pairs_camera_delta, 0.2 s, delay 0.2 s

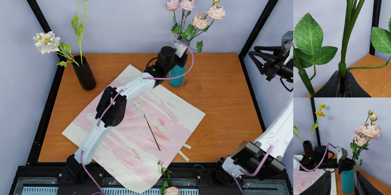R 346 -145 633, -67 -57 48, 74 -57 35, 26. L 191 -239 976, 65 -61 46, 76 59 -27, 4. Camera 959, -2 -53 -85

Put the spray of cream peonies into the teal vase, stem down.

R: position x=+0 y=+0 z=+0 rotation rx=+0.0 ry=-0.1 rz=+0.0 grip=-1 | L: position x=+0 y=+0 z=-2 grip=+22
